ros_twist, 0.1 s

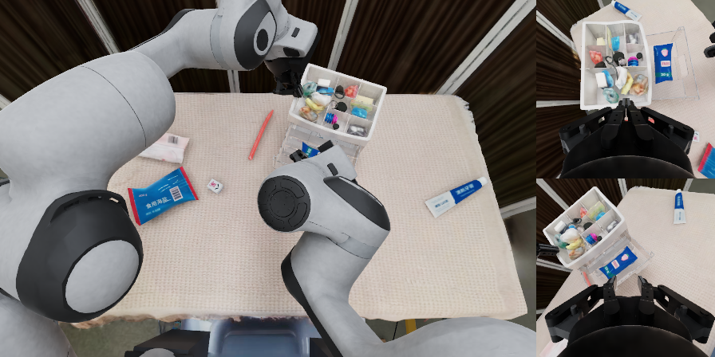R 474 -108 227, 46 -28 -85, -79 -57 -24, 42. L 696 -58 245, -2 -40 -92, -92 37 -14, 1. Camera 228 3 842, 36 0 -93, 5 -100 2

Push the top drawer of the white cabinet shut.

right_twist: {linear: {x: -0.027, y: 0.018, z: -0.040}, angular: {x: -0.41, y: -0.13, z: 0.57}}
right_gripper: {position: 0.043}
left_twist: {linear: {x: 0.000, y: 0.000, z: 0.000}, angular: {x: 0.00, y: 0.00, z: 0.00}}
left_gripper: {position: 0.000}
